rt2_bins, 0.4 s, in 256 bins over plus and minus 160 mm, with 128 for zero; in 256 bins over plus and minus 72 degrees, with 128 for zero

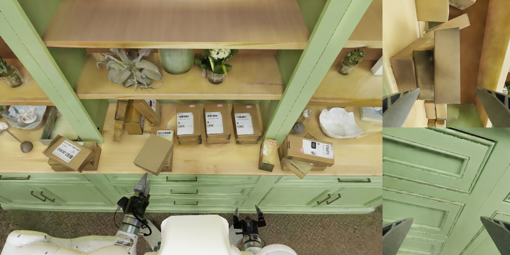R 301 -267 -145, 90 -8 -42, 3 -97 25, 87. L 367 193 109, 97 -24 -1, 1 -1 100, 71. Camera -3 3 1085, 54 0 -84, -1 -100 -1

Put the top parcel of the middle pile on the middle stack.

0 128 128 128 128 128 128 0 128 127 127 128 128 128 42
